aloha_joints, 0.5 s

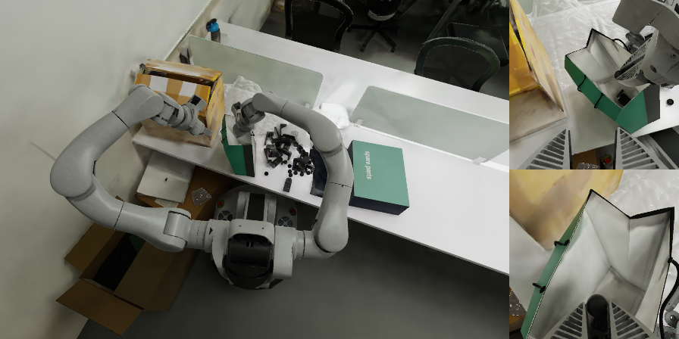R joints 29 -8 -112 -74 152 -52 -37, 565 112 225, 30 21 -93, 60 -80 0, 20. L joints -92 59 154 -116 -137 66 15, 463 238 389, 43 -18 -89, -49 -87 -6, 45. Camera -178 -13 1317, 45 3 -89, 9 -100 2
[-1.613, 1.029, 2.695, -2.026, -2.384, 1.152, 0.255, 0.37, 0.509, -0.137, -1.949, -1.288, 2.659, -0.908, -0.653, 0.17]

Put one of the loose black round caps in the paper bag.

[-1.624, 1.014, 2.715, -2.027, -2.376, 1.140, 0.233, 0.38, 0.472, -0.111, -1.952, -1.250, 2.620, -0.900, -0.626, 0.00]
